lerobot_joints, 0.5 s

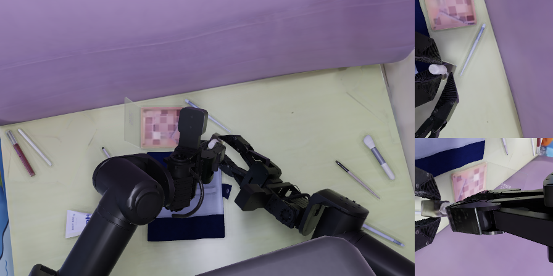R joints 13 -21 36 -85 23 -4 -10, 353 -45 80, 79 46 -41, 61 -61 50, 26. L joints -12 21 -41 -106 62 60 38, 347 -23 112, 35 -35 -87, -46 -87 17, 15. Camera 177 30 1127, 18 -5 -98, -24 -97 0
{"right_j1.pos": 13.3, "right_j2.pos": -21.4, "right_j3.pos": 36.2, "right_j4.pos": -85.1, "right_j5.pos": 22.7, "right_j6.pos": -4.2, "right_j7.pos": -9.8, "right_grip.pos": 27, "left_j1.pos": -11.9, "left_j2.pos": 21.2, "left_j3.pos": -41.4, "left_j4.pos": -106.0, "left_j5.pos": 62.3, "left_j6.pos": 60.1, "left_j7.pos": 37.6, "left_grip.pos": 16}

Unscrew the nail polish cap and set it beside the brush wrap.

{"right_j1.pos": 13.3, "right_j2.pos": -21.4, "right_j3.pos": 36.2, "right_j4.pos": -85.2, "right_j5.pos": 22.7, "right_j6.pos": -4.1, "right_j7.pos": -9.7, "right_grip.pos": 0, "left_j1.pos": 3.2, "left_j2.pos": 9.3, "left_j3.pos": -24.4, "left_j4.pos": -103.7, "left_j5.pos": 79.2, "left_j6.pos": 42.1, "left_j7.pos": 54.0, "left_grip.pos": 0}
